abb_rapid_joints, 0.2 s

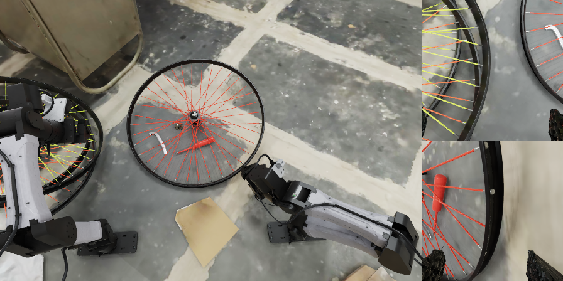R joints 54 43 23 -28 19 97, 185 -174 95, 65 31 -70, -51 -50 -70, 64. L joints 13 77 98 -85 6 10, 271 373 293, 43 -1 -90, 2 -100 2, 94. Camera -158 -33 959, 50 -2 -87, -6 -100 -2
T_ROB_R: MoveAbsJ [54.0,42.6,23.4,-28.1,19.4,96.8], vmax, fine, tool0;
T_ROB_R: g_MoveTo 64.0;
T_ROB_L: MoveAbsJ [12.7,77.4,97.8,-85.1,6.2,9.6], vmax, fine, tool0;
T_ROB_L: g_MoveTo 94.0;

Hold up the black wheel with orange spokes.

T_ROB_R: MoveAbsJ [49.5,50.6,20.2,-16.0,16.4,93.6], vmax, fine, tool0;
T_ROB_R: g_MoveTo 63.3;
